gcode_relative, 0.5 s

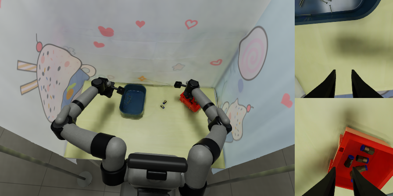R 553 -213 97, 1 1 -100, 94 -34 1, 23. L 478 309 153, 1 0 -100, -99 13 -1, 22. Camera -100 34 1182, 49 2 -87, 8 -100 2

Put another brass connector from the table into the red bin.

T1 G91 G1 X-2.7 Y76.0 Z-4.1 A-0.2 B0.3 C35.7 S23.0
T2 G91 G1 X0.0 Y0.0 Z0.0 A0.0 B0.0 C0.0 S21.2
